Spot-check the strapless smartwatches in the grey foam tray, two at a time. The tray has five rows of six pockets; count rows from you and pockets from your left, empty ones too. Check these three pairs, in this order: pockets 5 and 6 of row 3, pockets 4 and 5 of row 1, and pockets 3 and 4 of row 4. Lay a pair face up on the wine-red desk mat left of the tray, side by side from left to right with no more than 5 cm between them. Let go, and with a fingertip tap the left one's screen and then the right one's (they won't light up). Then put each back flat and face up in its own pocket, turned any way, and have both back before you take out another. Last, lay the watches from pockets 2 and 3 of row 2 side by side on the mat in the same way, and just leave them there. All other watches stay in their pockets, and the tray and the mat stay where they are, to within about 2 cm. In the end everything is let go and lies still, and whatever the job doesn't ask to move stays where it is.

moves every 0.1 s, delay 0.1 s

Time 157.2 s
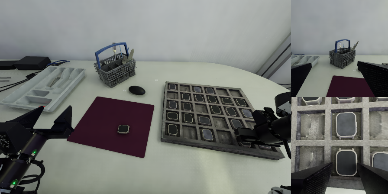C546 R598615292500598519599502487045 L427571302497505600600498503088

R460477509502488499507
R443484511502482499507
R431492509501475499505
R429496509501473499500
R428497509501471500500
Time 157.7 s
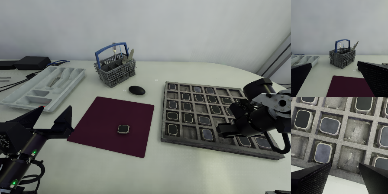C546 R575608296496598520599501513052 L427571302497505600600498503088

R427498509500469500500
R427499510500469500500
R427499511501468500500
R426499511501468500500
R426499510500468500500
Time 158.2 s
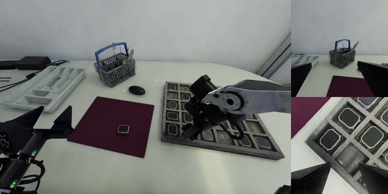C546 R542608300486598515580502560052 L427571302497505600600498503088

R425499510500468500500
R425499510500469500500
R424500510500470500500
R424500510500471500500
R425501509500474500500
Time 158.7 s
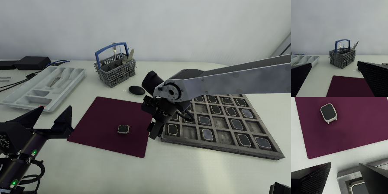C546 R508607305480598507538501593052 L427571302497505600600498503088

R425503509500476500500
R436507508500481501500
R446512507499486501500
R468514504499491500500
R481514503500495500500
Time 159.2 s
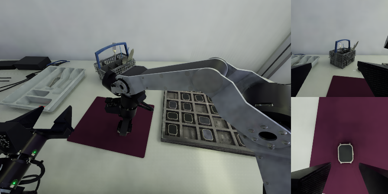C546 R479610308479598500505501600052 L427571302497505600600498503088

R493508500
R496501500
R497498499
R497497499
R498497499
R498498499
R498498500
R499498500
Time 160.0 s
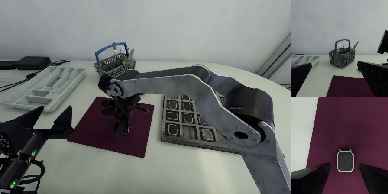C546 R476613309479598499502501600052 L427571302497505600600498503088

hold
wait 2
R501508500
R502515500
R503518500
R504520499
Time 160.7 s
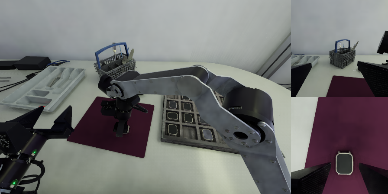C546 R476615309478598500502500600052 L427571302497505600600498503088

R503517499
R503514500
R503509500
R503506500
R502503501500500499476
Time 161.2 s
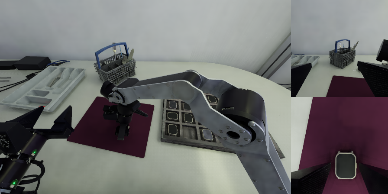C546 R476620309479598499501501600052 L427571302497505600600498503088

R501501501500500500476
R501501501500501500486
R502501501499501499491
R501500501500501500491
R501501501500501500491
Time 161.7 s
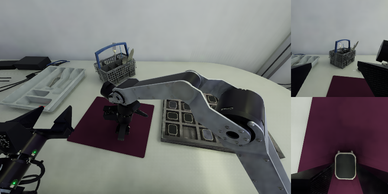C546 R476620309479598499501501600039 L427571302497505600600498503088

R502501501
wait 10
R500494500
R500488500
R503475500500501500490
R504462501501503500490
R522458500502512502490
R541462498502519503490
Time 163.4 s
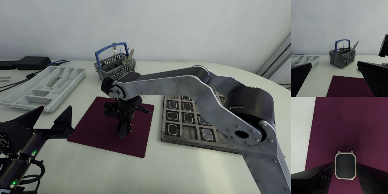C546 R480614308481598499506503600039 L427571302497505600600498503088

R564478493501525501490
R572491491500528500490
R575497488500531499490
R574498489500533499490
R573497489501534500490
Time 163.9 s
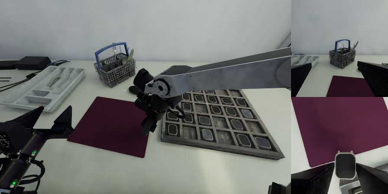C546 R509606305482598509552502585039 L427571302497505600600498503088

R573497490501535501490
R572498489501536501490
R572498490501536500490
R571498491501534500490
R572497491501533500490
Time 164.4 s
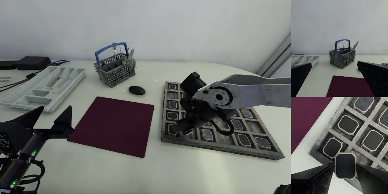C546 R544606301491598518592501539039 L427571302497505600600498503088

R571499491501531500490
R571499491501529500490
R560503492501523500490
R549506493500518500490
R529509496500510501490
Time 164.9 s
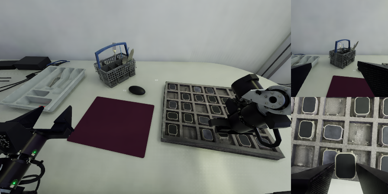C546 R576607297501598520600500492039 L427571302497505600600498503088

R515509499501504501490
R504506500
R500503500
R498500502
R498499502
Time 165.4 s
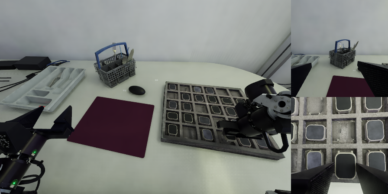C546 R582610296502598521599501485039 L427571302497505600600498503088

R498499502
R498499502
R499499502
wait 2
R499504500
R499507500
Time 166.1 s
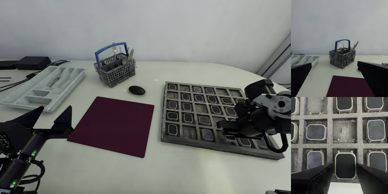C546 R582610297502598521599501486039 L427571302497505600600498503088

R499511499
R499513498
R499513497
R499513497
R499510497
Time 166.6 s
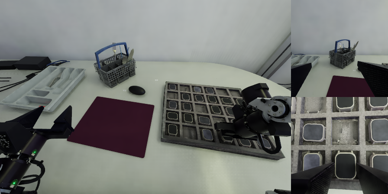C546 R582614297502598522599501486039 L427571302497505600600498503088

R499508498
R500505499
R500503498
R500501498
hold
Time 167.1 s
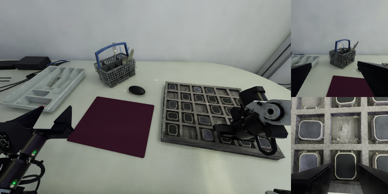C546 R582616297502598521599501486039 L427571302497505600600498503088

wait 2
R500500499499501500514
R500499499500501500507
R500494500
R500489500
R498481510
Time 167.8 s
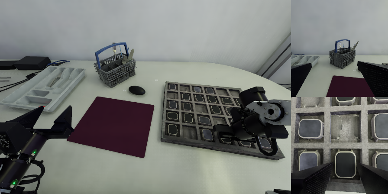C546 R582616296502598520599501486046 L427571302497505600600498503088

R497473522
R494477545502498500500
R492485560501497499500
R489494570500496499500
R489499573500496499500
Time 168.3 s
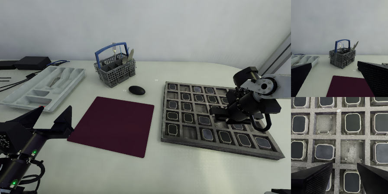C546 R579607312501598521599502489045 L427571302497505600600498503088

R489501573499497500500
R489502572499497500500
R490502563
R491503553500498499500
R494505535
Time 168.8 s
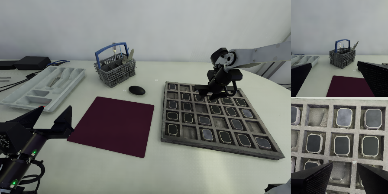C546 R574607343500598521600501495045 L427571302497505600600498503088

R496505523501499500500
R499503510
R500501505
R500499502
hold
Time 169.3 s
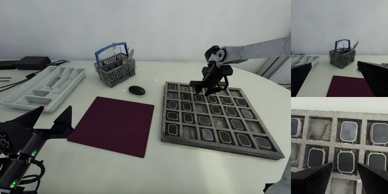C546 R573609351499598521600501496045 L427571302497505600600498503088

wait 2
R501507500
R502515498500501500500
R502519497
R502521495
R502517497
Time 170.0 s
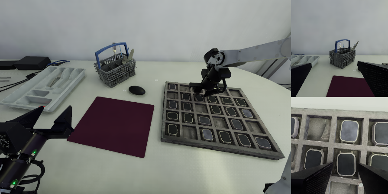C546 R573613351499598522600502496045 L427571302497505600600498503088

R502514497
R502509497
R502506498
R502502499499501499483
R502501500499501499483
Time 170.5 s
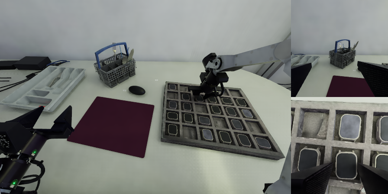C546 R573617351500598521600501496042 L427571302497505600600498503088

R501501500500501500490
R501501500500501500491
R501501499500501500491
hold
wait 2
R500496502
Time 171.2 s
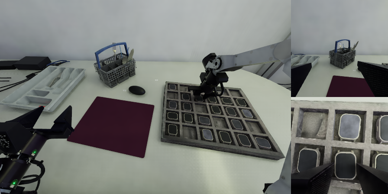C546 R573617351500598521600501495039 L427571302497505600600498503088

R500493504
R500488503
R500484503
R492477498500497500490
R484470496501494500490
R462474488502486500490
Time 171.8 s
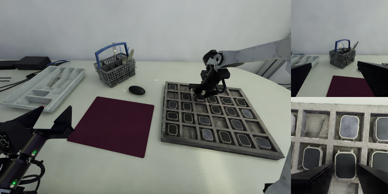C546 R572612350500598519600501496039 L427571302497505600600498503088

R444483480502480500490
R432493471500474500490
R431499468500470500490
R432500469500468500490
R432499469500467501490
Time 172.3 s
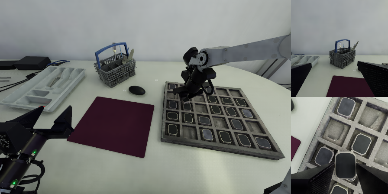C546 R546607339493598519594501533039 L427571302497505600600498503088

R431498469500467501490
R432498469500466501490
R431499470500465501490
R431499471500466501490
R431500470500467500490
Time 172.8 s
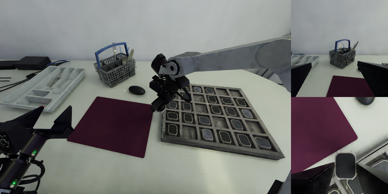C546 R515606326483598512561501579039 L427571302497505600600498503088

R430499470500468500490
R431504471500471501490
R433510473500473501490
R449521478499479500490
R462529484499484500490
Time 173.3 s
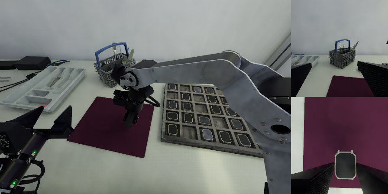C546 R484608313479598503516501599039 L427571302497505600600498503088

R480529492499491500490
R490525497500495500490
R496518498500497500490
R498513498
R499510497
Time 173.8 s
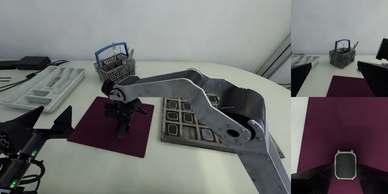C546 R477620310479598500505501600039 L427571302497505600600498503088

R499506498
R499504498
R499502498
R499502498
R499502498
R499502498
R499501498
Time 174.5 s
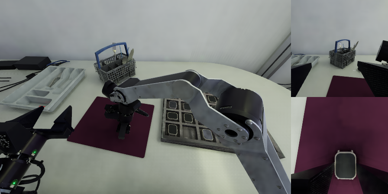C546 R477621310479598500504501600039 L427571302497505600600498503088

R499502498
R499502498
R499501498
R499501498
R499501498
R499501498
R499501498
R499500498499499500514
R499500498499499500507
R501493500
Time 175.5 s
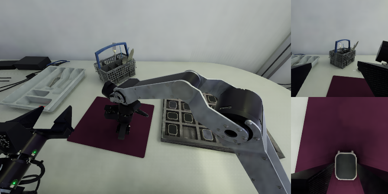C546 R476622309479598499503502600045 L427571302497505600600498503088

R503483505
R511469507501505500500
R516456511502508501500
R540458522502516501500
R562469530502523501500
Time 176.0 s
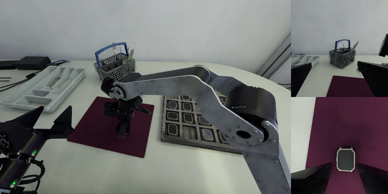C546 R480613309479598499507503600045 L427571302497505600600498503088

R579485533501529499500
R581492531501531499500
R580496528501532499500
R581496528501534499500
R580494528501535499500
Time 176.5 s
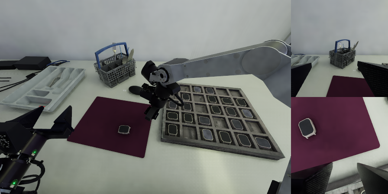C546 R513609322482598508552503585045 L427571302497505600600498503088

R580494528501535499500
R579495528502535499500
R580496529502536499500
R580496528501535500500
R580496528501534499500
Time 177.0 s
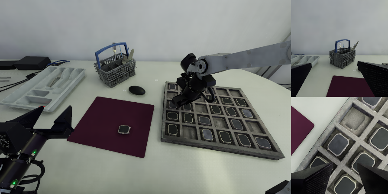C546 R548609334490598517591502542045 L427571302497505600600498503088

R580495528501531499500
R578495529501529499500
R570497525501524499500
R562498522501519499500
R543500515500513499500
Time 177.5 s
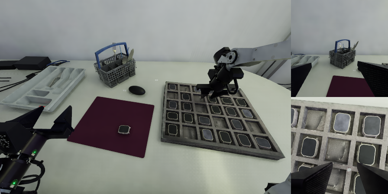C546 R580609346498598521600502499045 L427571302497505600600498503088

R530501510500509499500
R516499505500504499500
R509497502
R507495501
R507495501
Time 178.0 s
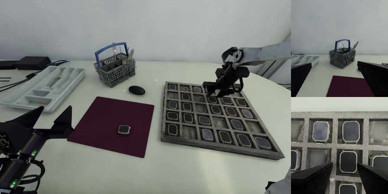C546 R588610349500598520600502490045 L427571302497505600600498503088

R507495501
R507495501
R505496500
R503497500
R501498500
hold
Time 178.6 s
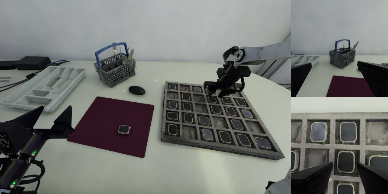C546 R589610349501598520599501489045 L427571302497505600600498503088

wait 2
R501508499
R501516498
R501519497
R501520496
R500517497
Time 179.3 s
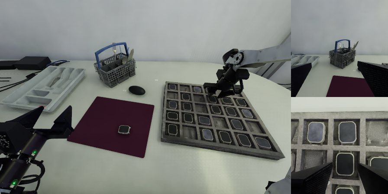C546 R590613350501598522599501489045 L427571302497505600600498503088

R500514498
R500510498
R500507498
R500503498500501500483
R500501499500501500483
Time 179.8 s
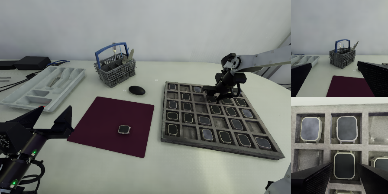C546 R590617349501598521599501489042 L427571302497505600600498503088

R500501499500500500490
R499501499499500500491
R500501499499500500491
R500501499
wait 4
R499497500
R499492500
R499487501
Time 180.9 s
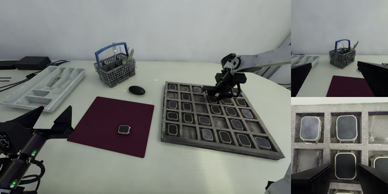C546 R590617349501598520599501488039 L427571302497505600600498503088

R499483503
R491476500502497500490
R482470497502494500490
R460475488502486500490
R442484480502479500490
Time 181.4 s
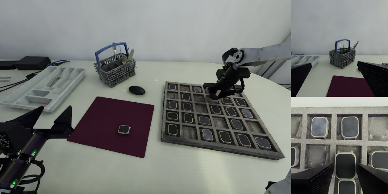C546 R587609347500598519600501492039 L427571302497505600600498503088

R431494473501473501490
R430499470500470501490
R430499471500468501490
R429498471501466501490
R429498471501465501490
